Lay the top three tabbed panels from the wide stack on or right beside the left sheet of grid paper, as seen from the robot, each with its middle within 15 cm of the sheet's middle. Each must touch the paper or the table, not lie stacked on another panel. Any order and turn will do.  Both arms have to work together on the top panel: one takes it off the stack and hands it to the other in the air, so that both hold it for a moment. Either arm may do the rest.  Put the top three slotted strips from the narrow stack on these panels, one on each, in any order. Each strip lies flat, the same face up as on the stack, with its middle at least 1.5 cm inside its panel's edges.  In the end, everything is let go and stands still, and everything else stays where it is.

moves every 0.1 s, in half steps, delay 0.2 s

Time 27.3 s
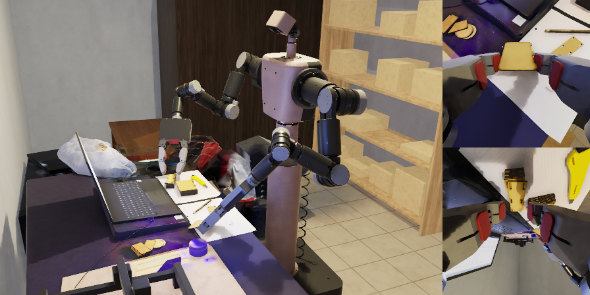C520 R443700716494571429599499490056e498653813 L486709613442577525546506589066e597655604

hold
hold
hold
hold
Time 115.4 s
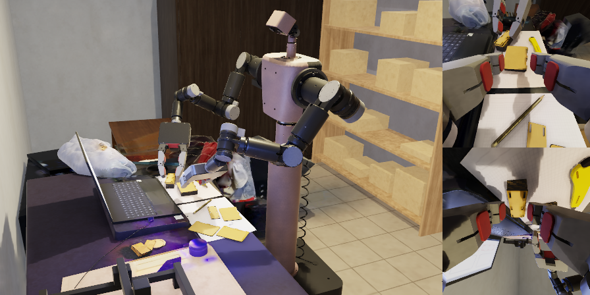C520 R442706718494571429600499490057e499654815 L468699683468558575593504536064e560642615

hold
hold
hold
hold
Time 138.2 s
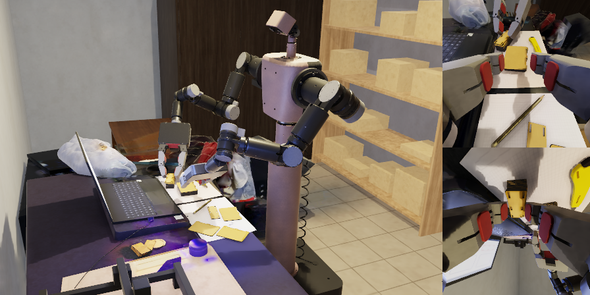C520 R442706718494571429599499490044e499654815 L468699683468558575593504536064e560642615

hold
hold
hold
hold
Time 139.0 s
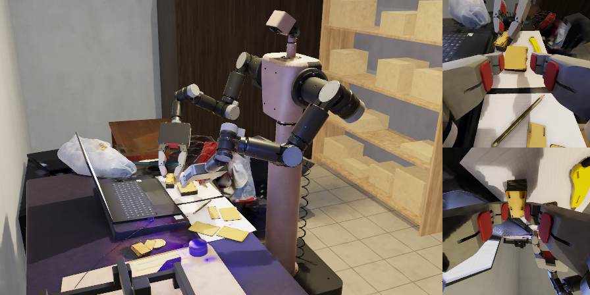C520 R442706718494571429599499490037e499654815 L468699683468558575593504536064e560642615

hold
hold
hold
hold
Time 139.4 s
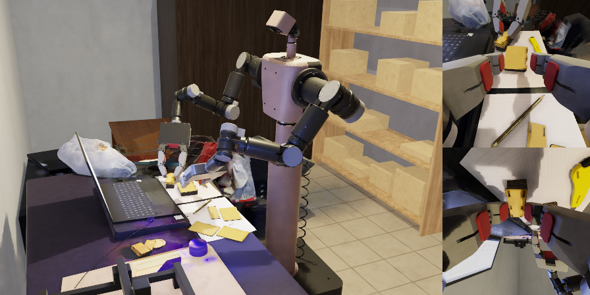C520 R442706718494571429599499490036e499654815 L468699683468558575593504536064e560642615

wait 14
R500496500
R499494502
R498492499
R500492500
R500494500
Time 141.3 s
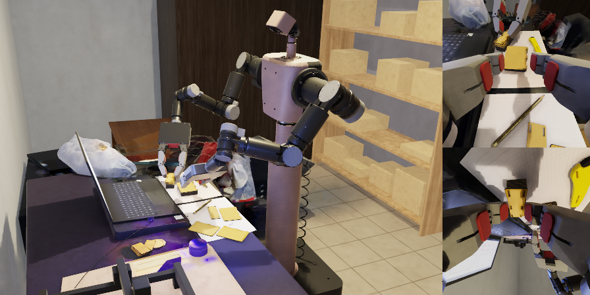C520 R442705718494571429599499490036e499654815 L468699683468558575593504536064e560642615

hold
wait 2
R500490500
R500478500
R517480483500490500500
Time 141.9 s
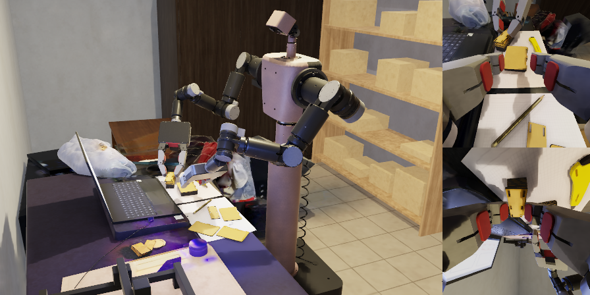C520 R442704718494571429599499490036e498653814 L468699683468558575593504536064e560642615

R535484468500478500500
R552490455500470500500
R563496444500464500500
R563496444500464500500
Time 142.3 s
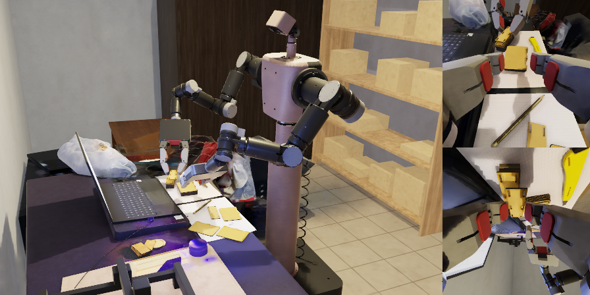C520 R449701712504571430600499505036e494648811 L468699683468558575593504536064e560642615

R559494447500466500500
R541496462500476500500
R523496476500486500500
R512498490499494502500
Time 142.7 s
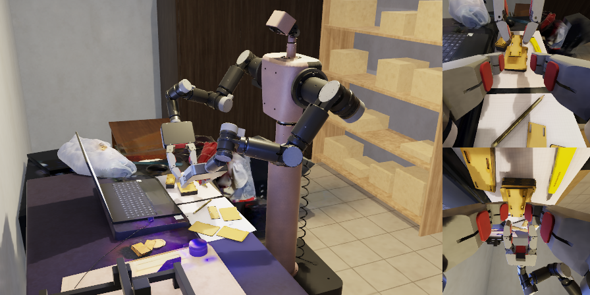C520 R462700701522571433596499529036e488639805 L468699683468558575593504536064e560642615

R503498497
hold
hold
hold
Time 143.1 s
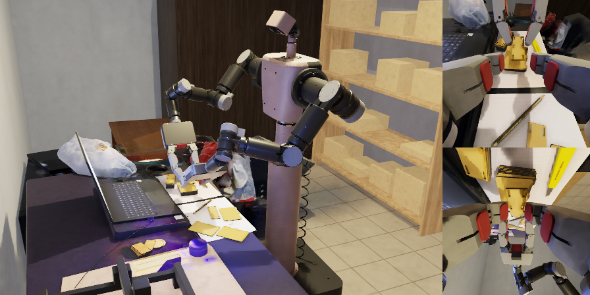C520 R463699699522570433595500531036e488637804 L468699683468558575593504536064e560642616

L497500508502500501493
L494502517502500501493
L494504523
L492504527
L493502525
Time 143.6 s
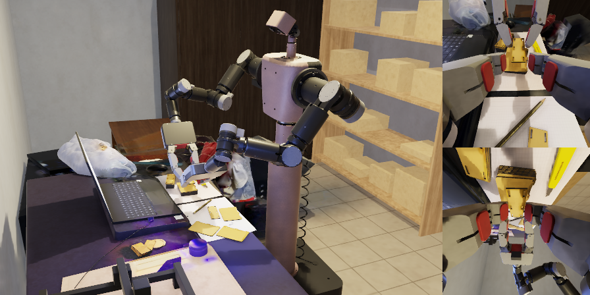C520 R463699699522570433595500531036e488637804 L467699686468557575593504536055e559643617

L494502521
L496502511
hold
hold
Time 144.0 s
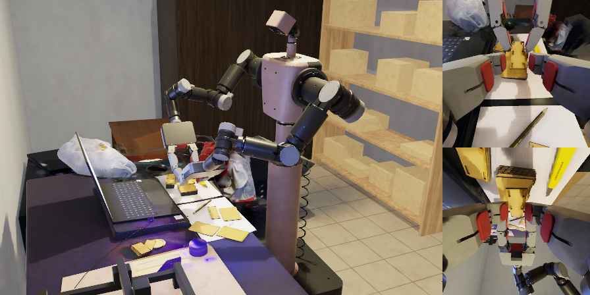C520 R463699699522570433595500531036e488637804 L466700690468557575593504536056e558643619

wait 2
L500500500500500500489
L500500500500500500489
L500500500500500500491
L500500500500500500492
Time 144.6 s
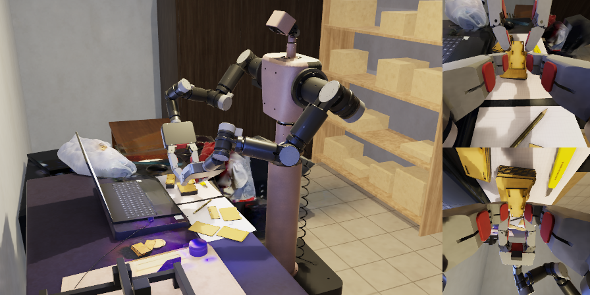C520 R463699699522570433595500531036e488637804 L466700690468557575593504536044e558643619

L499500502
L501502503500500500494
hold
L499500502500500500508
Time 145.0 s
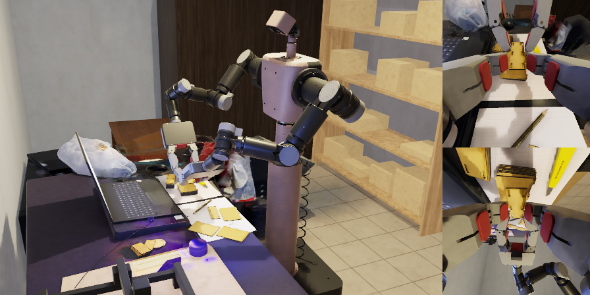C520 R463699699522570433595500531036e488637804 L466700691468557576593504536032e558643620

hold
hold
L500500500500500500505
hold
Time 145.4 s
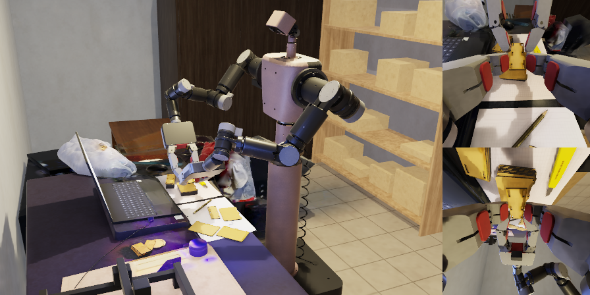C520 R463699699522570433595500531036e488637804 L466700691468557576593504536032e558643620

L500500500500500500505
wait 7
R500502500501500498514
R500500500500500500514
R499496502500498500519
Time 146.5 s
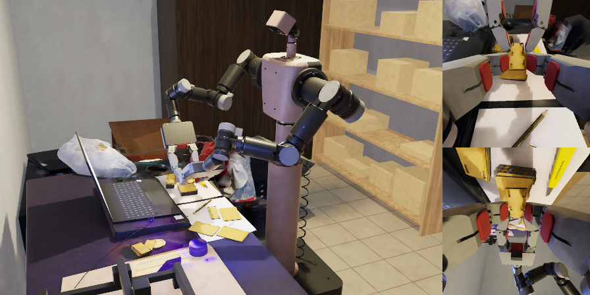C520 R463700700523571433595499531045e488637804 L466700691468557576593504536031e558643620

R499496504500500500521
R496494505500500500518
R497494508500500500514
R497492508
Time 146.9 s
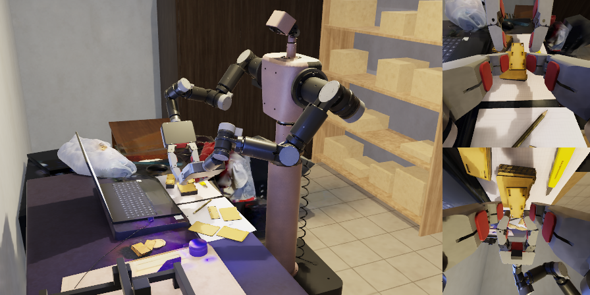C520 R463699700523571433595499532071e487636804 L466700691468557576593504536031e558643620

R498494506
R499498504
hold
hold
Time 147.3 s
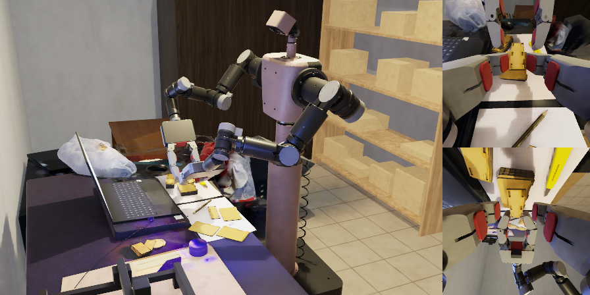C520 R463697701522571433595500532077e487636805 L466700691468557576593504536031e558643620

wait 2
R495496513 L504498489
R489494524 L509494476
R462496542500512500500 L518488449
R441498558500524500500 L528484427498496499500
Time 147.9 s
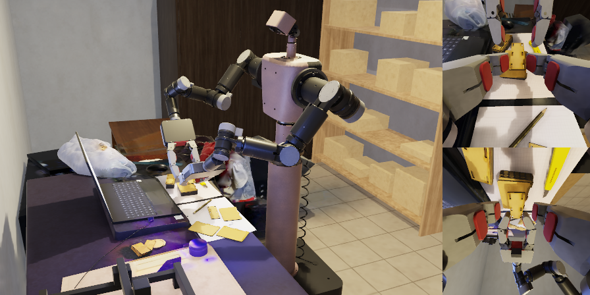C520 R462697704523571433595499531076e487638807 L467700689468558575593504536031e560644617

R429510555500536500500 L543490405498484499500
R422518544500544500500 L558498391499476497500
R447520530500532500500 L567506390497474497500
R470518519500518500500 L567506390494472498500
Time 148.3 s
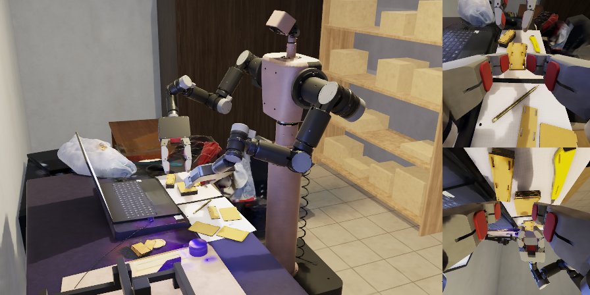C520 R447698715505571429600499506076e490645813 L476697669461558571589504545031e573648609

R486518510500508500500 L567506390497470497500
R497520503 L567506390497470497500
R498512499 L568506388496470499500
R500504500 L567506390496470499500
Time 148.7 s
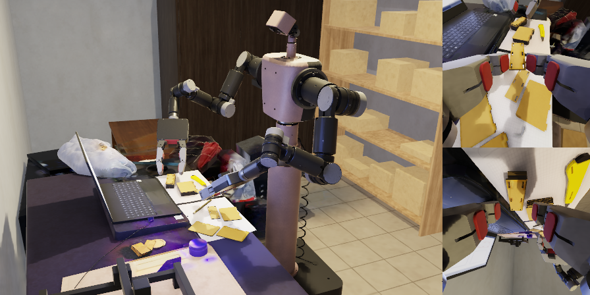C520 R443702717499570429600499498076e494650815 L490697645448561560577504564031e596654604

L567506390497470497500
L567504390497470497500
L562504397497472497500
L557506406497474497500
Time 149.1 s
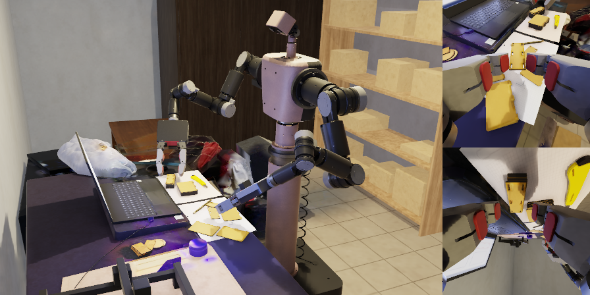C520 R443703717499571429600499498076e494650815 L504698621437563545560504580031e614656606

L543512428496480499500e525508524
L530518451498486499500e511510523
L516528472500492500500
L507538486
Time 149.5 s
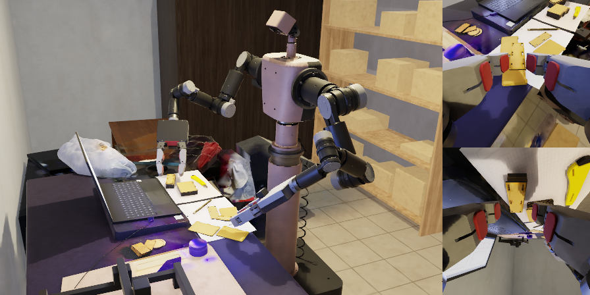C520 R443703717499571429600499498076e494650815 L514700605431565534548505588031e622657610

L504536495
L502530501
L499516502
hold
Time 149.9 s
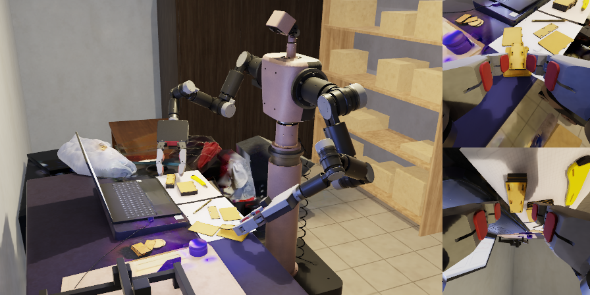C520 R443703717499571429600499498076e494650815 L515708603431565532547506588031e623658613

hold
hold
L500500500500498500511
L500498500500498500511
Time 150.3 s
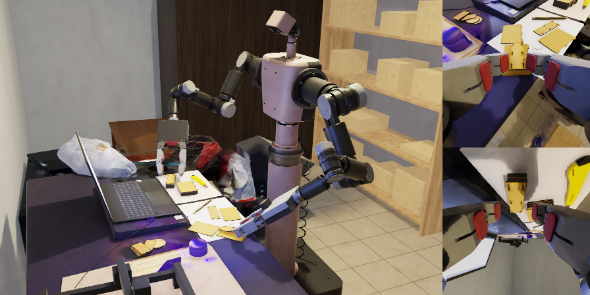C520 R443703717499571429600499498076e494650815 L515708603431565533547505588031e623659613

L502498501500500500513
L501500498500500500515
L500498500
hold
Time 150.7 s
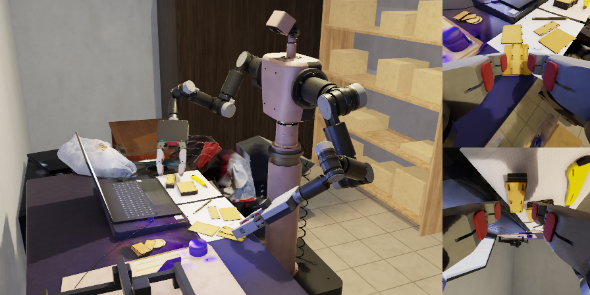C520 R443703717499571429600499498076e494650815 L515709604431565532546505589053e623659614

hold
hold
hold
hold
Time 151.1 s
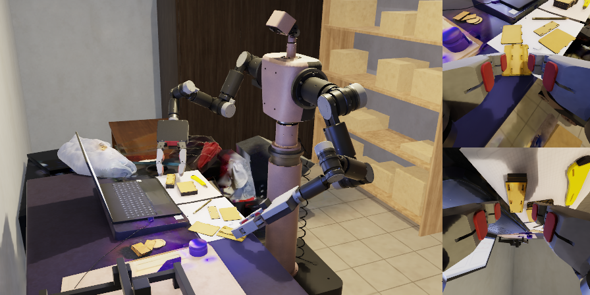C520 R443703717499571429600499498076e494650815 L515708604431565532546505588052e623659614

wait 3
L500488500
L500478500
L497460503
L493446508500504500500
R499504502500500500480 L477460534500512500513
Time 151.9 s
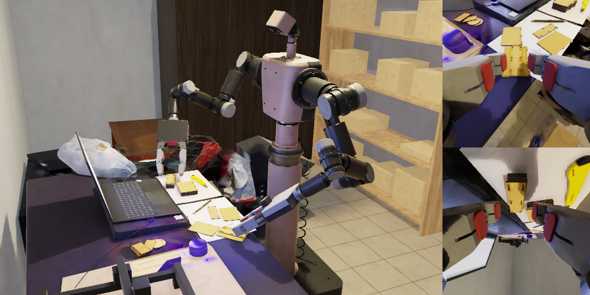C520 R443703717499571429600499498076e494650815 L515704604431565533546504589052e622658612

R497506503500500500480 L464478559501516503513
R497508503 L451490584501522503500
R499510502 L441496600504526501500e436510494
R500510500 L441498606504528501500e427510497
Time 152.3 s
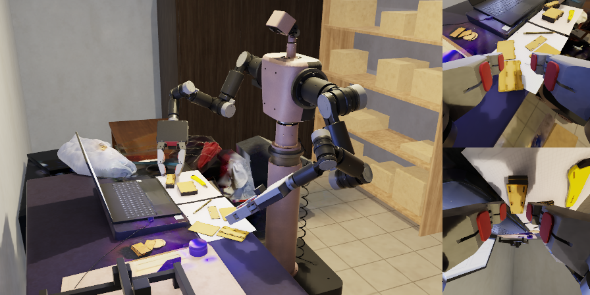C520 R442704718499571429600499498054e494650816 L508698616435564541556504583064e616657608

R500510500 L437496605503526503500
R500510500 L439496606503526503500
R500510500 L438498607503528503500
R500506500 L438496607503528503500
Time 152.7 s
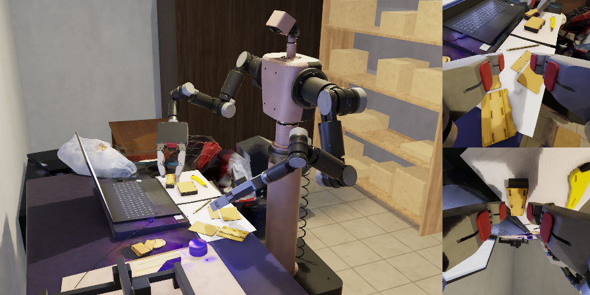C520 R442706718499571429600499498056e495651816 L495697639444562555571503570064e601657607

L439496606501528503500
R500500500500500500492 L439496606501528503500
R500500500500500500491 L437496605504528501500
R500500500500500500496 L442496596504524501500
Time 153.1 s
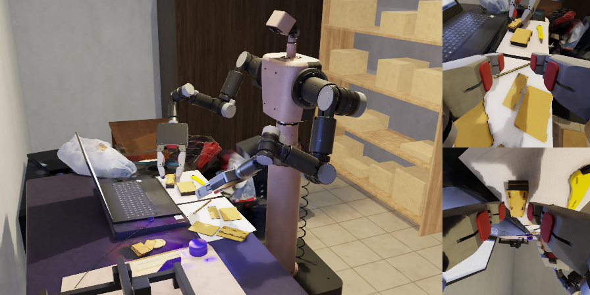C520 R442706718499571429600499498044e495651816 L481697662455560566584504553064e582653609

R500500500500500500494 L447496587503522503500
R500500500500500500507 L461500567501518503500
L472502547502512501500
L486510527502506501500
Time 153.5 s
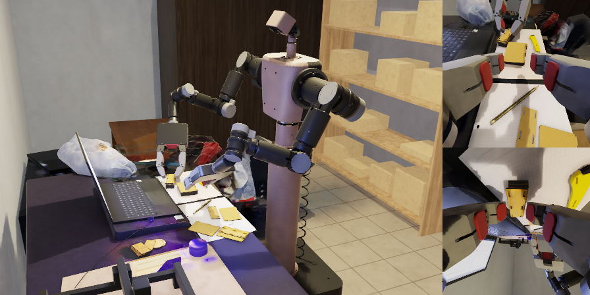C520 R442706718499571429600499498034e495651816 L471697680466558574592504539064e565646614

R500500500500500500506 L495514509
L499508502
hold
hold
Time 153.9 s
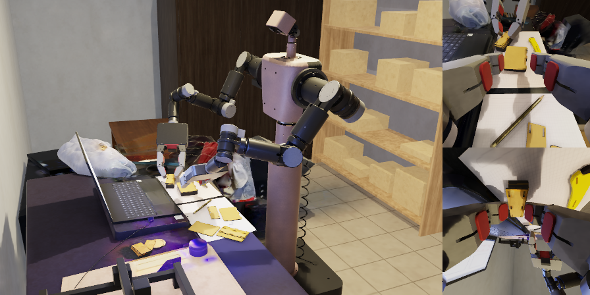C520 R442706718499571429600499498033e495651816 L469699683468557575593504536064e560643616

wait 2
R500498500
R499494502
R500492500
R500492500
R500496500
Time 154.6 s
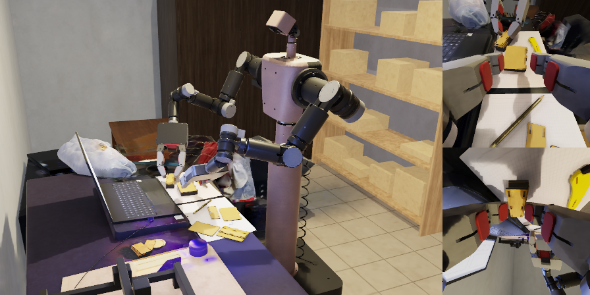C520 R442706718499571429600499498033e495651816 L469699683468557576593504536064e560643617

hold
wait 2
R500486500
R500474500
R519476483500492500500
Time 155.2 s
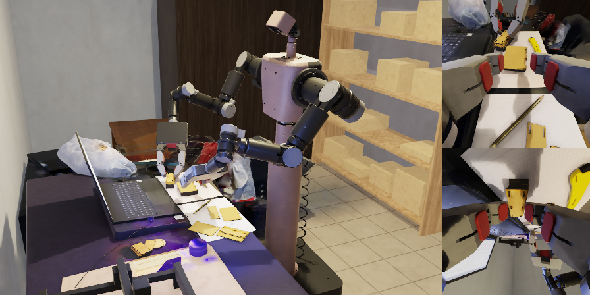C520 R442704718499571429600499498033e494650815 L469699683468557576593504536064e560643617

R535484468500484500500
R553490453500476500500
R564494444500470500500
R565496443500468500500
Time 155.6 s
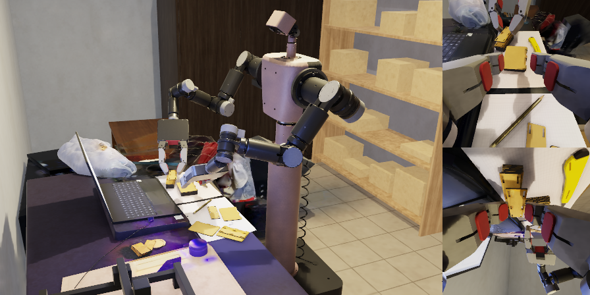C520 R449701712507571430600499509033e491646812 L469699683468557576593504536064e560643617

R563496444500470500500
R544496460500480500500 L497500508500500500493
R528496476500488500500 L495500515500500500493
R513498488 L490500522
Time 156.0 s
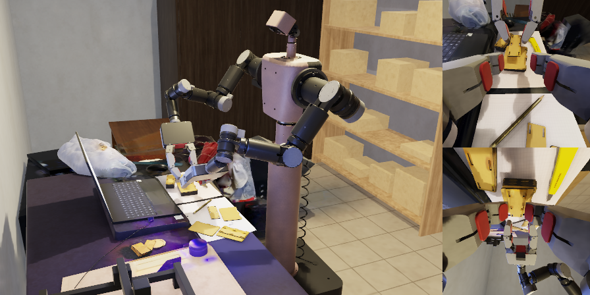C520 R462700701522571433596499530033e488638806 L468699684468557575593504536057e560643617

R503498497 L489500526
L491500524
L493500521
L496500511
